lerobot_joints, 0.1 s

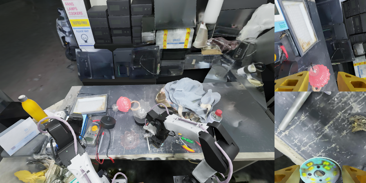R joints 37 91 58 -57 1 -12, 213 -71 72, 0 0 -100, 75 -66 0, 44. L joints 42 44 49 -31 26 -54, 250 358 295, 89 22 -41, 46 -30 84, 31. Camera -114 49 842, 70 0 -71, -3 -100 -3
{"right_j1.pos": 36.5, "right_j2.pos": 91.4, "right_j3.pos": 58.1, "right_j4.pos": -56.5, "right_j5.pos": 0.6, "right_j6.pos": -11.6, "right_grip.pos": 47, "left_j1.pos": 41.8, "left_j2.pos": 44.3, "left_j3.pos": 48.6, "left_j4.pos": -31.2, "left_j5.pos": 25.6, "left_j6.pos": -54.3, "left_grip.pos": 33}

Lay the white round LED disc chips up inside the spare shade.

{"right_j1.pos": 40.3, "right_j2.pos": 94.6, "right_j3.pos": 66.1, "right_j4.pos": -60.0, "right_j5.pos": 0.3, "right_j6.pos": -21.3, "right_grip.pos": 42, "left_j1.pos": 41.8, "left_j2.pos": 44.3, "left_j3.pos": 48.6, "left_j4.pos": -31.2, "left_j5.pos": 25.6, "left_j6.pos": -54.3, "left_grip.pos": 32}
